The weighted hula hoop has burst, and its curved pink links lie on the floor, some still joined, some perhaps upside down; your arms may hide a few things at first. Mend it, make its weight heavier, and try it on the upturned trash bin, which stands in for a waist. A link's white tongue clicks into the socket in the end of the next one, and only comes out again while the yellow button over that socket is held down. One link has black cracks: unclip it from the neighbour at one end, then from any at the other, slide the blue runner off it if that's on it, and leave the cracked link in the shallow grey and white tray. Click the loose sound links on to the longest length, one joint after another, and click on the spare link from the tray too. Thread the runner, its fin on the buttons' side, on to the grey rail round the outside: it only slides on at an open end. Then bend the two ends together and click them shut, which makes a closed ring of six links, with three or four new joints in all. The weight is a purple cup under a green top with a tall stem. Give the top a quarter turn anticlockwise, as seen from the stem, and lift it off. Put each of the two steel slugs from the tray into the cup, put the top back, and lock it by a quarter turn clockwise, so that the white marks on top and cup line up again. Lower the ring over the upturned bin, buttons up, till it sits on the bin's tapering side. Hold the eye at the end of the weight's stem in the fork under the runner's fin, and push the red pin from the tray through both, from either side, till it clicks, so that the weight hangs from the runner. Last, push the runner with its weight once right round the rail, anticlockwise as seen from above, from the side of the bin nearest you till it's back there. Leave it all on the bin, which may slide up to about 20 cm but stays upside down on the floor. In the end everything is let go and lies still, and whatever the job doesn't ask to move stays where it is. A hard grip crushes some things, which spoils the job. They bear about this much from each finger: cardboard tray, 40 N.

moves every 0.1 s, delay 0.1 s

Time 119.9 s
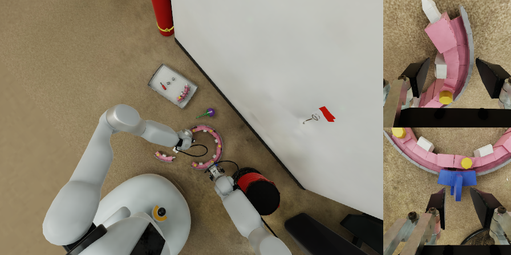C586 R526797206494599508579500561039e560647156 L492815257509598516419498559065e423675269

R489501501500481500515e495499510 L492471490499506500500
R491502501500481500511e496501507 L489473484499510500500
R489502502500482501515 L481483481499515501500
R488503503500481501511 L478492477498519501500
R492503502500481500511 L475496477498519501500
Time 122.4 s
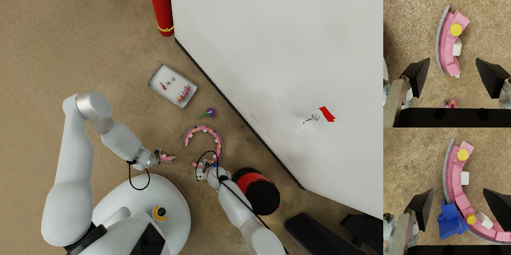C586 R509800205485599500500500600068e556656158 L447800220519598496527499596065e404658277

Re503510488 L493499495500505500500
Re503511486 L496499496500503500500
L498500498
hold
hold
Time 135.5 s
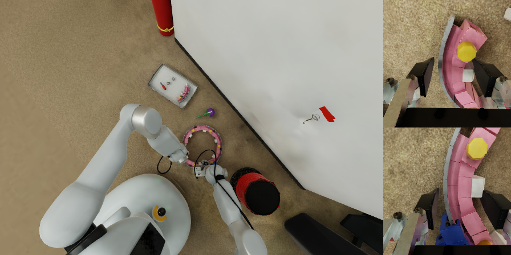C586 R508816205484599498500502600051e548680145 L480816221509598484584502555051e448664269

R495499501 L504499498
R496499501 L503500498
hold
hold
R499500500500500500518 L502500500500500500519
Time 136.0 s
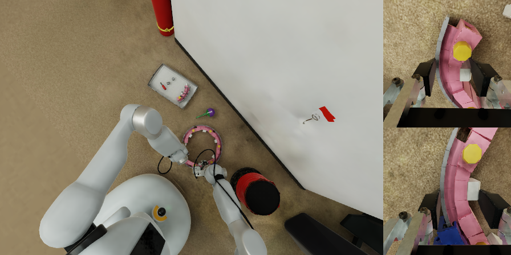C586 R507815205484599498499502600048e548680146 L481816220509598484584501555047e449664269

R499500500500500500518 L501500500500500500519
R499500500500500500513 L499500500500500500513
hold
hold
hold
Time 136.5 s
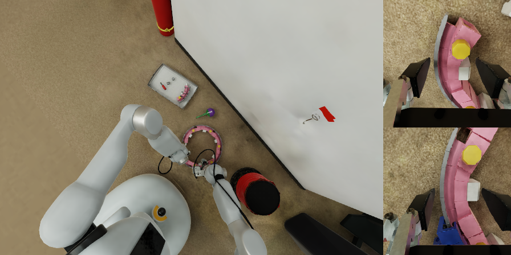C586 R506815205484599498499502600065e548679146 L481816220509598484584501555065e449663269

hold
R500498500 L499498501
R501496500 L499497501
R504485501 L499486504
R507474501500502500500 L499475506
R503470505502506500500 L500471509500495501500
R497472506503509501500 L500473510499491502500
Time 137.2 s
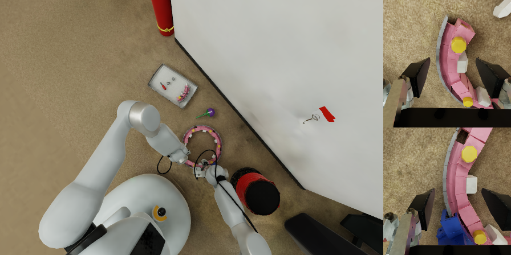C586 R508809205484599498502503600065e551677144 L480809222509598484583502556065e447659272

R488482506503513502500 L503483512499487503500
R485490507503516502500 L505492512499484504500
R480495505503517503500 L505497513500482504500
R481497505503518503500 L504499515500482504500
R481497505503518504500 L505500515500482504500
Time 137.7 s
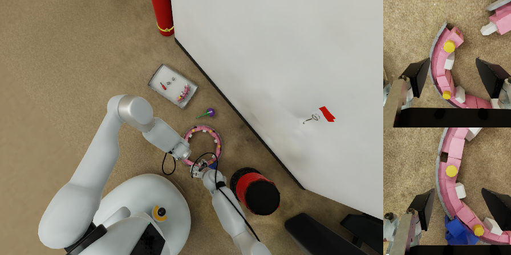C586 R501802209482598509532498595065e552679134 L482803228506599484562509578065e441655275

R481496505503518504500 L506500516500481504500
R482497505503518504500 L505499515500482504500e499499501
R481497505503518505500 L504499515500482504500e502497500
R482497505503518505500 L506499517501482504500
R483497505503518506500 L506499517501482504500
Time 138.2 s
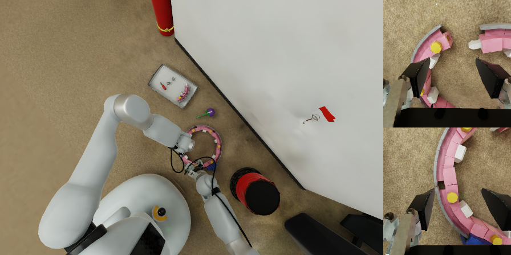C586 R492800213480596520562496579065e547687124 L484802234503599486531513594065e438656276

R482496505502518507500 L505499516501482504500
R484497504502518506500 L504500515501482505500e505497500
R485497505502516506500 L505500514501482504500e509495499
R486498502502514506500e493506491 L506499517502483504500
R494499503501509503500 L504499517501482504500
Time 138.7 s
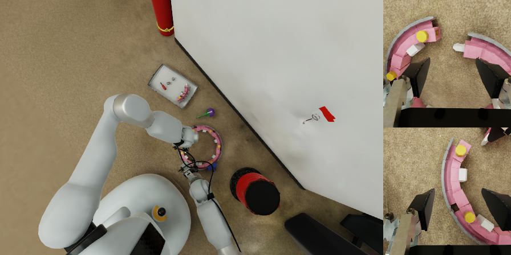C586 R485798216477593530581502558065e540694116 L487802240500599487500513599065e438656276

R496500500500504501500 L506499516501482504500
L504500516501482505500e508496499
L505499515501482504500e511494499
L505499518503483504500
Re509493507 L504499517502482504500
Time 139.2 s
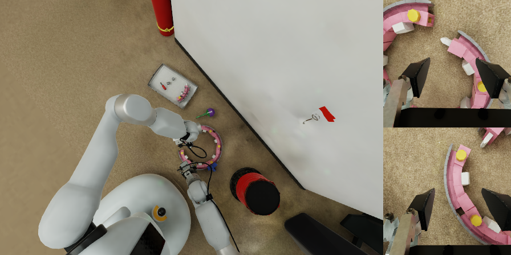C586 R483798216477592531585503553065e540695115 L489801248496599487465511593065e440655276

Re511491509 L506499514502482504500
R502499501 L505500515502482504500e507498498
L505500514502483504500e508498498
L504499515502486504500
Re510491510 L505499511502490502500
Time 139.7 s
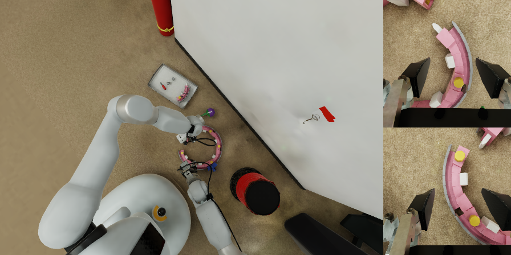C586 R483798216477592532585503553065e542693117 L491800255491599488435503576065e441655275

Re512489512 L505500508502491501500
R502500501 L503500505501491502500
L503500506501491502500
L504500505501493501500
Re511489512 L503500504500494501500e506498499
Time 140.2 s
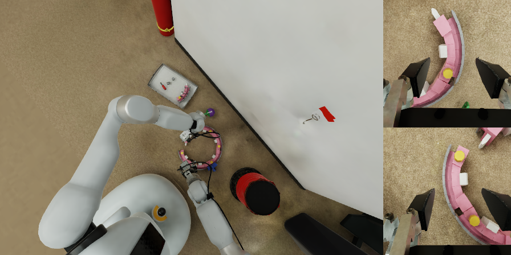C586 R483798216477592531584503553065e545691120 L493800259490599489424500564065e442656275

Re512487515 L502500504500494501500e507497498
R504500500 L502500505501497501500
R501501499 L501500503
hold
hold
